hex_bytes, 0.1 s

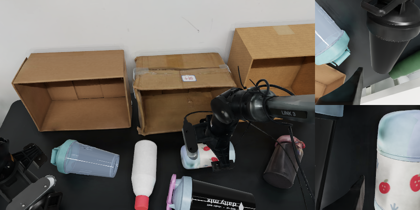R 137 583 364, -1 99 12, -12 -12 99, 99. L -330 494 241, -29 92 25, -64 1 -77, 99. Camera 635, -2 73 68, 100 3 0

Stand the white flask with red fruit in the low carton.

7FD7FF81E800800800000800800800800800800000
